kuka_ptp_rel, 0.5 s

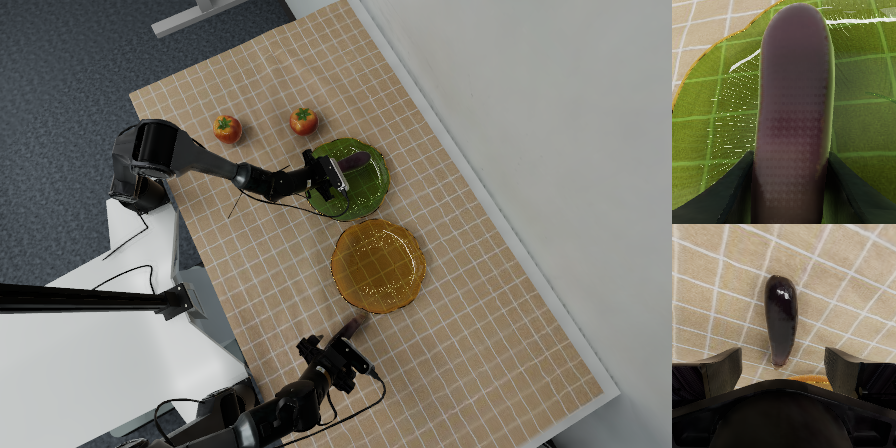R joints -10 75 -38 16 40 -42, 259 -297 102, 32 13 -94, -37 93 0, 75. L joints -32 123 -73 81 30 -96, 481 115 39, 73 12 -67, -2 -98 -20, 32. Camera 312 -214 942, 11 21 -97, 88 -47 0

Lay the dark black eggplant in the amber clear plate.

R: GRIP(75.7)
L: PTP_REL {A1 0.27, A2 -0.17, A3 0.03, A4 -0.51, A5 -0.67, A6 0.82}
L: GRIP(53.1)
